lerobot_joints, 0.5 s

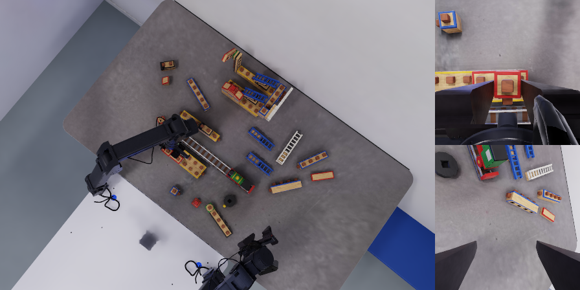R joints -14 53 48 -44 -12 97, 271 -329 183, 65 7 -76, 74 -31 60, 76. L joints -27 121 107 -93 5 -23, 300 148 113, -32 4 -95, 4 100 3, 31. Camera 296 -116 1526, 10 9 -99, 61 -79 -1
{"right_j1.pos": -14.4, "right_j2.pos": 53.3, "right_j3.pos": 47.7, "right_j4.pos": -44.0, "right_j5.pos": -12.0, "right_j6.pos": 97.4, "right_grip.pos": 87, "left_j1.pos": -26.6, "left_j2.pos": 121.3, "left_j3.pos": 106.9, "left_j4.pos": -92.5, "left_j5.pos": 5.0, "left_j6.pos": -22.6, "left_grip.pos": 35}

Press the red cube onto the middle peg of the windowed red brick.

{"right_j1.pos": -14.4, "right_j2.pos": 53.3, "right_j3.pos": 47.7, "right_j4.pos": -44.0, "right_j5.pos": -12.0, "right_j6.pos": 97.4, "right_grip.pos": 87, "left_j1.pos": -27.0, "left_j2.pos": 122.5, "left_j3.pos": 107.2, "left_j4.pos": -91.8, "left_j5.pos": 7.7, "left_j6.pos": -23.8, "left_grip.pos": 0}
